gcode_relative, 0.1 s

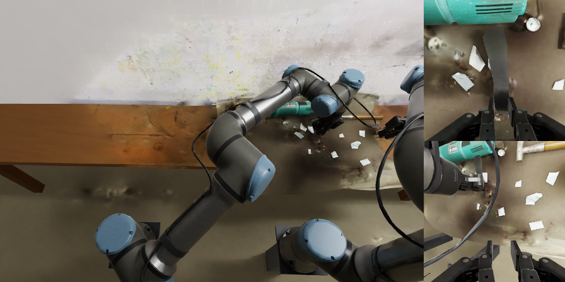R 361 -596 217, 6 42 -91, 5 -91 -42, 30. L 475 -446 62, -1 -2 -100, 7 -100 2, 23. Camera -134 1 953, 52 3 -85, 3 -100 -1

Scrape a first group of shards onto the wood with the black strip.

T1 G91 G1 X0.0 Y0.0 Z0.0 A0.0 B0.0 C0.0 S30.0
T2 G91 G1 X4.2 Y-4.1 Z2.5 A-0.6 B0.5 C3.4 S0.2
